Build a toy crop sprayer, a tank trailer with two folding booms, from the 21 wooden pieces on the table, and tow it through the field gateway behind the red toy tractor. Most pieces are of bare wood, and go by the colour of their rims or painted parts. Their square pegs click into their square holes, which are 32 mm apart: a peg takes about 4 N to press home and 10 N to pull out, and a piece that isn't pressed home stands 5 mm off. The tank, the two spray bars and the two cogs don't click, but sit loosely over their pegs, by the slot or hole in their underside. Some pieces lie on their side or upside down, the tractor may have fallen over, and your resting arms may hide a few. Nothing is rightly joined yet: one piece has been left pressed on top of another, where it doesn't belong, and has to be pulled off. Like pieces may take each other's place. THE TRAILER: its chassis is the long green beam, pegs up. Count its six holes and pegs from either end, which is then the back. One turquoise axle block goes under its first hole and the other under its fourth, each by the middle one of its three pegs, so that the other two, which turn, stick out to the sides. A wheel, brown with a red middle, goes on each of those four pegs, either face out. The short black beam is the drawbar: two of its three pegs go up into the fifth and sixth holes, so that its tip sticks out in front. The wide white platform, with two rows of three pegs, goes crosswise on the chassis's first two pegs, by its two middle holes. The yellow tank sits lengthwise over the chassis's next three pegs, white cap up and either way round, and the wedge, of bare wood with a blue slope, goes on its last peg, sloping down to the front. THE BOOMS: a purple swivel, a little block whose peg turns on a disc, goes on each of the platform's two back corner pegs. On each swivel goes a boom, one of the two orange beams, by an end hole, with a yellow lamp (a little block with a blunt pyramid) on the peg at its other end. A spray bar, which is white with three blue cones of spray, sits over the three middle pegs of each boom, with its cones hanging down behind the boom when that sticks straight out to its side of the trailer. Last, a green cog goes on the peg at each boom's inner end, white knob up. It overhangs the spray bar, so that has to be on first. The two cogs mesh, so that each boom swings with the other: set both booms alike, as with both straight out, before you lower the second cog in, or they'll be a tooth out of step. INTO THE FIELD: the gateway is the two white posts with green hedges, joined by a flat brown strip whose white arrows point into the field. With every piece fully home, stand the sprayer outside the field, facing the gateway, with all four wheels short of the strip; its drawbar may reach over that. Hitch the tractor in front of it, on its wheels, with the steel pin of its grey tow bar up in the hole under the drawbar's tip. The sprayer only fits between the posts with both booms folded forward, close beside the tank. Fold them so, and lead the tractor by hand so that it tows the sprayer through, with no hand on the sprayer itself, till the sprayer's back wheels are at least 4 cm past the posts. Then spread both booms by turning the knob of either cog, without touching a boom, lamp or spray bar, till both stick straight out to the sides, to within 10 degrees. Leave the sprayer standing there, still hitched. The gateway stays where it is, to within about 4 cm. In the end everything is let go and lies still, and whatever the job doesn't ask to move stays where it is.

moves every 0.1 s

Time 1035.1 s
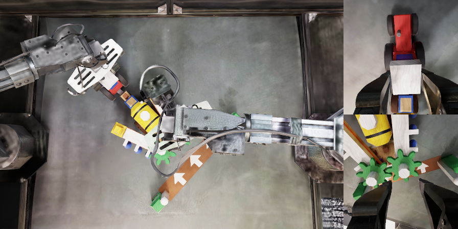C583 R505675254502600500588498548039 L449695296496600501565502576040

R499508509502500502500 L501504497
R500513508 L502503498
R501513509502500501500 L502503499
R501509507 L501503497
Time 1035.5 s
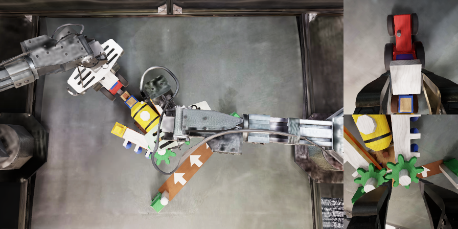C583 R505679255500600502588499548039 L449695296496600501565502576040

R501507507 L502503498
R501506505 L501503498
R501506506 L501503498
R501507505 L501503498
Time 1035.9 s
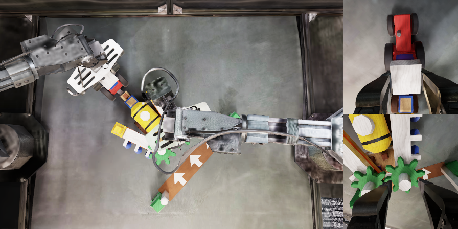C583 R505682255500600502588499548039 L449695296496600501565502576040

R500506505 L501503497
R501504505 L501503498
R501502505 L501503497
R501500505 L502503498
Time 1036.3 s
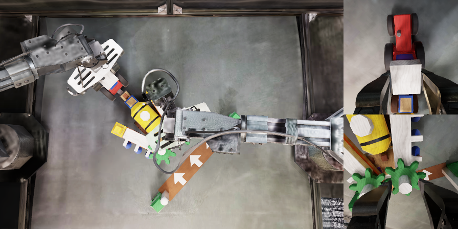C583 R505684255500600502588499548039 L449695296496600501565502576040

R501500505 L501503498
R501499505 L501503499
R501498505 L501503498
R501499504 L501504498
R502500505 L501503498
R502499505 L502502498
R501498504 L501504497
R500498505 L502503498
R500498505 L501503499
R501499505 L501503498
R500498505 L501503498
R501500505 L501503498
R501502505 L501504498
R501501505501500500461 L501503498
R501500505501500500461 L501503497
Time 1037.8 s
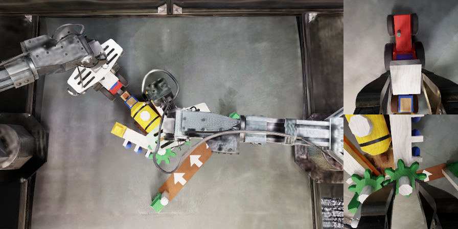C583 R505685255500600502588499548025 L449695296496600501565502576040

R501500505501500500475 L502503498
R501500505501500500481 L502504498
R502500505501500500481 L502503498
R501499505501500500481 L502503499
R501499505 L502503498
R501499505 L501503498
R501500504 L501503498
R502500506 L501503498
R501500505 L501503498
R502500505 L502503498
R502500505 L502503498
R501499504 L502503498
R501499504 L502503498
R501499504 L502503497
R501500504 L502503499
R501499505 L501503498
R502500505 L502503498
R502500504501507500490 L502503498
R502501505501514500490 L501503497
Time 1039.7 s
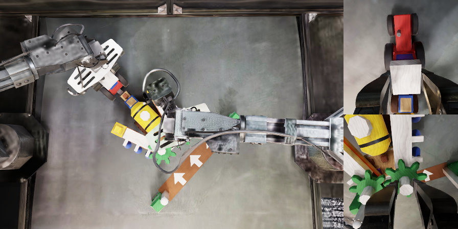C583 R505685255500600502590499544019 L449695296496600501565502576040

R501500504501518500490 L502503498
R501500503500519500490 L502503499
R502501504500520500490 L502503498
R502500503500520500490 L501503498
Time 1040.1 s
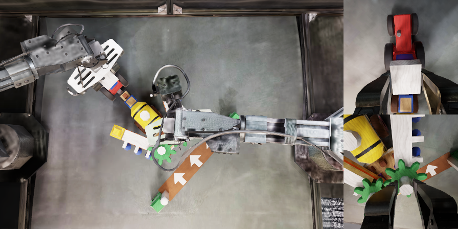C583 R504685255500600502598499520019 L449695296496600501565502576040

R502501503500521500490 L501503498
R502499502501521500490 L501503498
R502501503500521500490 L502503499
R503500503500520500490 L502504498
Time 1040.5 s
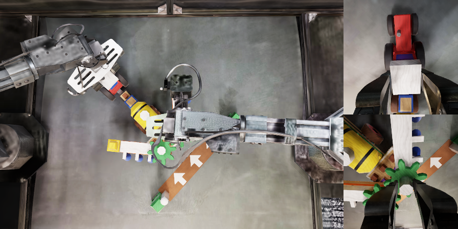C583 R504685254501600502600499494019 L449695296496600501565502576040

R503500503501520500490 L501503498
R503501503501521499490 L502503498
R503500503500520500490 L502502498
R503500502500520500490 L501503498
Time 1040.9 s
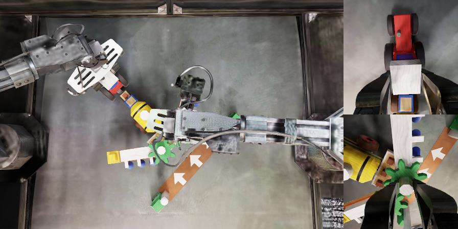C583 R503685254501600502595499468019 L449695296496600501565502576040

R503501502500521500490 L501503497
R503501503500521499490 L501503498
R504500502500520499490 L501503497
R503499503500520500490 L501503497
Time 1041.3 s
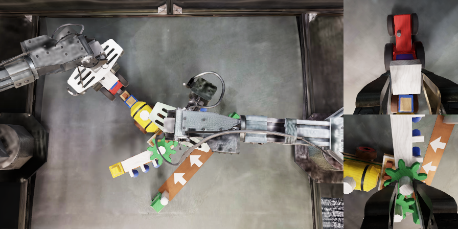C583 R503685254502600502583499444020 L449695296496600501565502576040

R503500503500520500490 L502503498
R503499501500520500490 L502503498
R503499503500520500490 L501503498
R503499502500519499490 L501503498
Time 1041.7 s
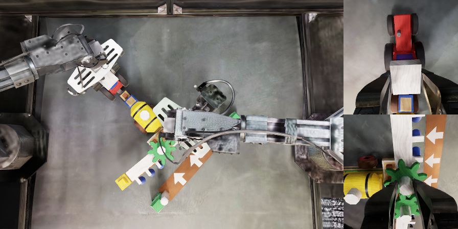C583 R502685254502600501566499425020 L449695296496600501565502576040

R503500502500511499490 L501503498
R503500502500504499490 L501502499
R503500503 L501503498
R502500503 L502502498
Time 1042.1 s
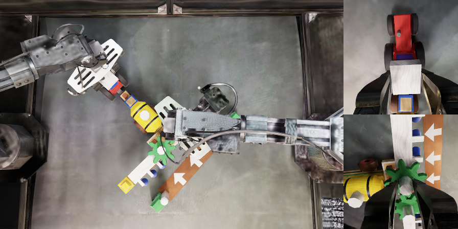C583 R502685254502600501562499421020 L449695296496600501565502576040

R503500502 L502503498
R503499502 L501503498
R503499503 L501503499
R503501502 L502504498
R503499502 L502502498
R502499503 L501503498
R503499502 L502502498
R503500503 L502502499
R502499502 L502503498
R501499501 L501500499
R501501500 L499499500500500500490
R501500500500500500521 L499499501500500500518
R501500500500500500521 L500499501500500500518
R501501501500500499517 L500499500500500500516
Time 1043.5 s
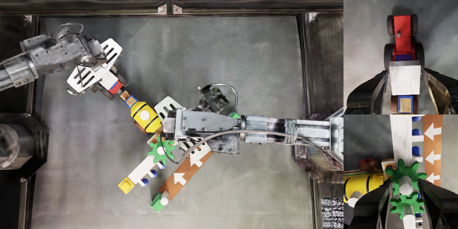C583 R502685253502600500562499421037 L448695297496600501565502576055

hold
R501499502 L501499499
R501497502 L501499499
R501497500 L501499499
R500480500500500501500 L502485497
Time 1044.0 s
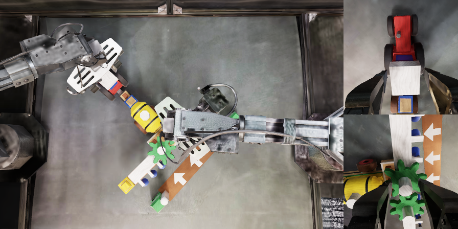C583 R502685253503600500562498421038 L448695297495600501565502576057

R500461500500500502500 L503470497
R515455499 L495457491
R531455496 L486452486
R540463496501499502500 L481456483
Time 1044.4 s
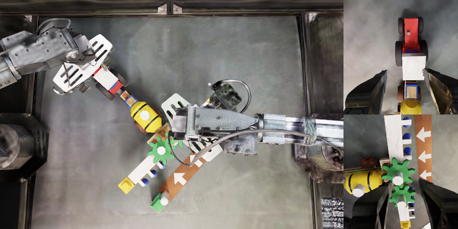C583 R508673253502600500562499421038 L443682294494600501564503577057

R542473496 L481460483
R537480497 L483468484
R536484497 L483473484
R534489497 L484477484
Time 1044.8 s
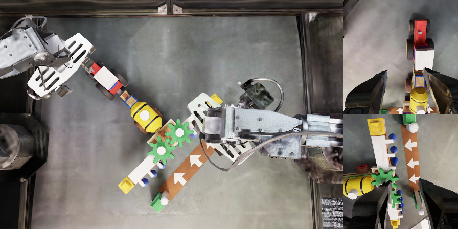C583 R519667252501600500562499421038 L437672290496600502564501577057

R530492497 L486481486
R525493498 L489484488
R519494499 L493489490
R516498500 L495491492
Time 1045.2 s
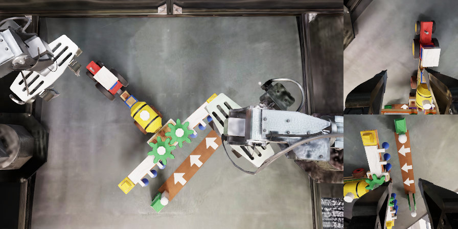C583 R528664251501600500562500421038 L432666286496600502564501577057

R514498499 L496493492
R512499499 L496494493
R511498499 L496496493
R511499499 L497495494
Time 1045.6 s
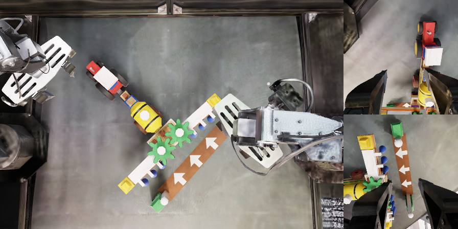C583 R532663250501600500562500421038 L430663285496600502564501577057

R511499499 L497496494
R510499499 L497496494
R507500500 L500497495
R505500500 L502499496
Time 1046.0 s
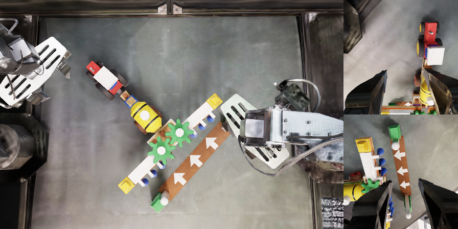C583 R534663250501600500562500421038 L428662284496600502564501577057

R503502501 L502501497
R503501500 L503501498
R502501501 L503501497
L503501497
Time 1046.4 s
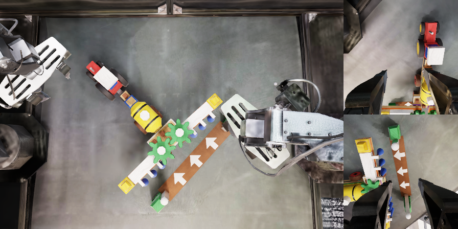C583 R534663250501600500562500421038 L428662284496600502564501577057

R502501501 L503501498
R502501501 L503501498
L503501498
R502501501 L503501498
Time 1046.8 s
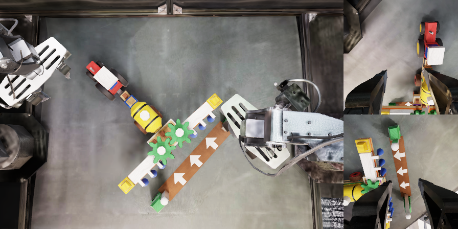C583 R534663250501600500562500421038 L428662284496600502564501577057

L503501498
L503501497
L503501497
L503501497
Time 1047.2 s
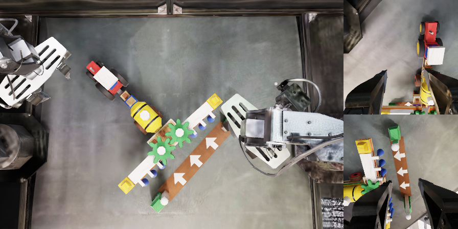C583 R534663250501600501562500421038 L428662284496600502564501577057

L503501498
L503501498
L503501498
L502501497
L503501498
L503501497
L502501497
L503500498
L503501497
L503501498
L503501497
L503501497
L503501498
L503501498
L503501497
L503501498
L503501498
L503501498
L503501498
L503501498
L503500499
done
